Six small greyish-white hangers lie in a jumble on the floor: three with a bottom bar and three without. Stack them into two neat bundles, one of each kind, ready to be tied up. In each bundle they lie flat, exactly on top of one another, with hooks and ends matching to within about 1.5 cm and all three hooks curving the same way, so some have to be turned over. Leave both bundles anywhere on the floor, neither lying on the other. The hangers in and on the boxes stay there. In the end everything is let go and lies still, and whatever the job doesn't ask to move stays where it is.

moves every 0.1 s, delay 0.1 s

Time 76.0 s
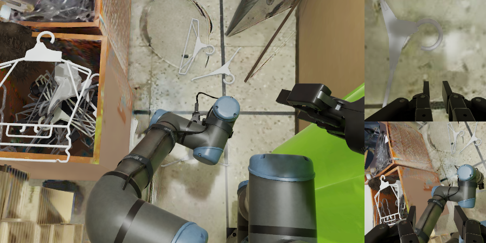C573 R539621292455575549574562474050 L525795319496600497511503599019

L503501456503518495500
L502500471503512496500
L502499489501505498500
L501499495
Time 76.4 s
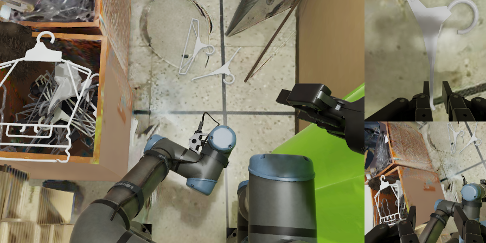C573 R539621292455575549574562474050 L526796303501600501533498594019

hold
hold
hold
L500506501
L500513501500500501500
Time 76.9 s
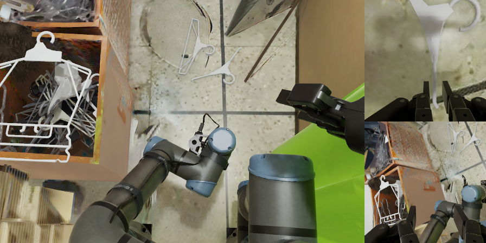C573 R539621292455575549574562474050 L526795303502600501534498594019

L500520501
L500521500
L500517500
L499512499
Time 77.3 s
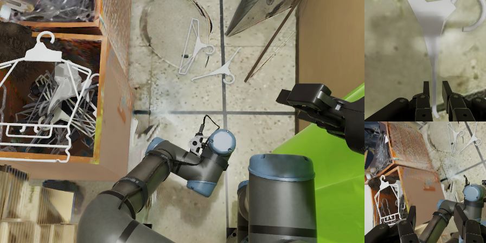C573 R539621292455575549574562474050 L526802303501600501534498594019

L499506500
L499503500
L500501500
hold
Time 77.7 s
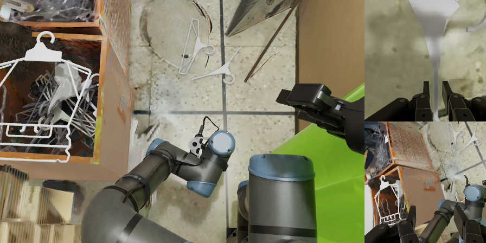C573 R539621292455575549574562474050 L526804303501600501534499594019

L500501500500500501482
L500501500500500501482
L500501500500500501483
L500501499500500500495
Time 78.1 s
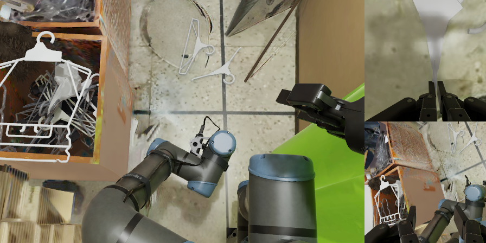C573 R539621292455575549574562474050 L526804303500600501534499594006

L500501500500500500495
L500501500500500500495
L499496499
L499491499
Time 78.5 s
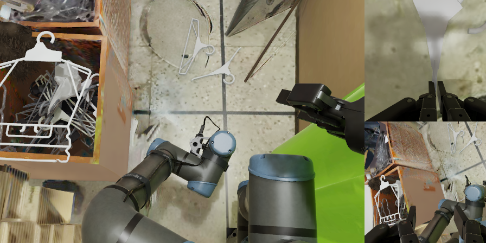C573 R539621292455575549574562474050 L526804303500600502534498594006

L500479500
L501470501
L501472501
L500479500
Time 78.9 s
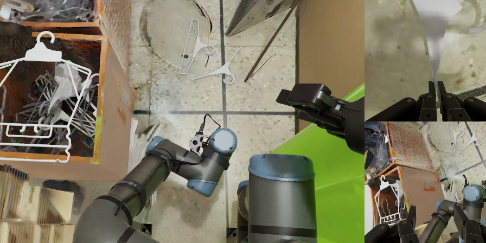C573 R539621292455575549574562474050 L526797303500600501534499594006

L500491500
L500495501
hold
hold
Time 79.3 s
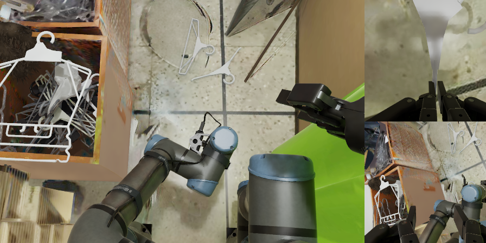C573 R539621292455575549574562474050 L526793303500600501534499594006

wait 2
L500499507500505500495
L500500513499511501495
L499500531498525502495
L498501544498536502495
L495501564497551502495
